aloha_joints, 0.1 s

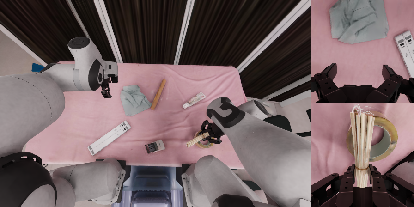R joints -43 -24 32 -173 37 126 -32, 212 -263 108, -22 36 -91, -86 -52 0, 23. L joints 12 -12 -10 -149 -3 136 38, 423 268 200, -1 0 -100, -98 -20 1, 84. Camera 93 6 871, 36 1 -93, 5 -100 1
[0.213, -0.213, -0.173, -2.597, -0.051, 2.376, 0.666, 0.99, -0.757, -0.427, 0.550, -3.027, 0.645, 2.201, -0.552, 0.27]

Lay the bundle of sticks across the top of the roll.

[0.213, -0.213, -0.173, -2.597, -0.051, 2.376, 0.666, 1.00, -0.856, -0.345, 0.520, -2.990, 0.511, 2.232, -0.625, 0.00]
